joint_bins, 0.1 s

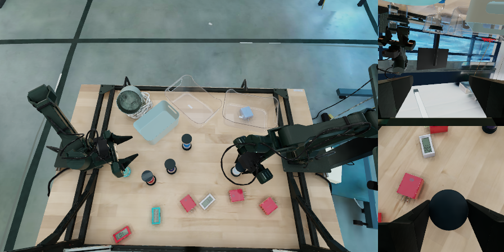R joints 10 68 44 -38 -10 -19, -70 -189 122, -24 44 -86, 87 49 0, 46. L joints -50 31 2 16 -75 -20, -10 241 175, 40 -91 -5, 90 41 -14, 80. Camera -264 23 935, 41 0 -91, 2 -100 1

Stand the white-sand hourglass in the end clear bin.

128 128 132 124 128 128 2 128 128 128 128 128 128 255
